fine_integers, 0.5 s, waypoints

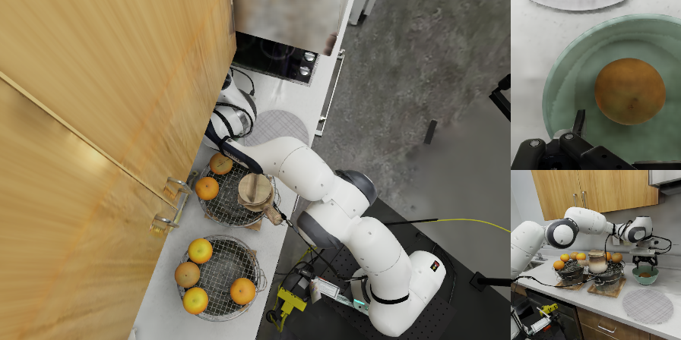R 780 -82 290, 6 4 -100, -37 93 1, 88. Camera 353 220 1510, 18 -20 -96, -76 -65 0
78031,-8185,29024,-5860,30171,435,8800

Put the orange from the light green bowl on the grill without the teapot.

78622,-7805,22387,-5862,30137,331,8800
